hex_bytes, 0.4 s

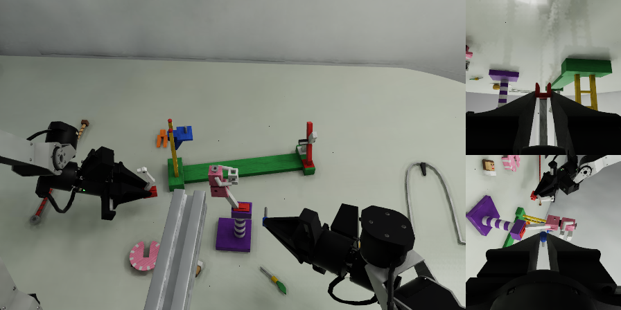R 63 532 321, -79 24 57, -28 -96 1, 9. L -185 634 467, 82 54 19, -23 2 97, 17. Camera 708, 0 75 67, 100 0 0

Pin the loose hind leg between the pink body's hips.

800800800800800800FFF63A609975993830901FFF
